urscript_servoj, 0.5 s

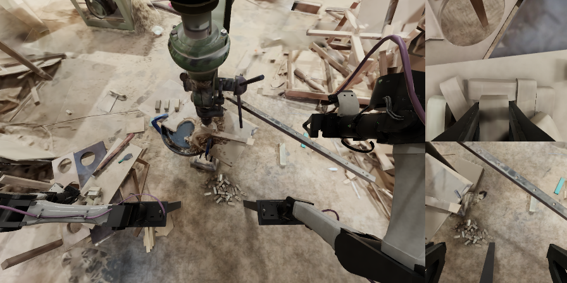R joints -13 74 90 -80 -6 -11, 271 -353 300, 45 1 -89, -1 -100 -1, 90. L joints 83 149 82 -6 7 22, 76 773 -163, 16 27 -95, 87 -49 1, 22. Camera 64 3 720, 35 -1 -94, -1 -100 1
servoj([-0.2246, 1.2989, 1.5725, -1.3889, -0.1101, -0.1869]) # right
rq_move(0) # right
servoj([1.4543, 2.6087, 1.4378, -0.1020, 0.1265, 0.3798]) # left
rq_move(192) # left

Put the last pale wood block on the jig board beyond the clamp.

servoj([1.2146, 2.1612, 1.1413, -0.2422, 0.1328, 0.3858]) # left
rq_move(255) # left
